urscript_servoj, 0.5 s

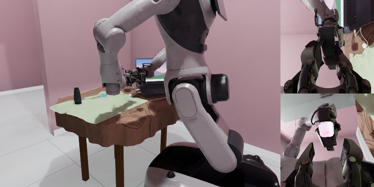R joints -37 -49 -7 -64 75 -35 61, 320 -49 174, -3 100 0, -23 -1 -97, 54. L joints 38 -50 16 -77 127 51 28, 274 18 182, 3 -100 0, 0 0 -100, 20. Camera -357 1076 424, 47 -84 -27, -87 -49 1
servoj([-0.6527, -0.8615, -0.1185, -1.1248, 1.3094, -0.6022, 1.0662]) # right
rq_move(141) # right
servoj([0.6581, -0.8741, 0.2854, -1.3429, 2.2218, 0.8873, 0.4875]) # left
rq_move(214) # left

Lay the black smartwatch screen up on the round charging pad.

servoj([-0.6469, -0.9225, -0.1176, -1.1033, 1.2703, -0.6257, 1.0297]) # right
rq_move(139) # right
servoj([0.6593, -0.8763, 0.2827, -1.3402, 2.2208, 0.8885, 0.4896]) # left
rq_move(255) # left
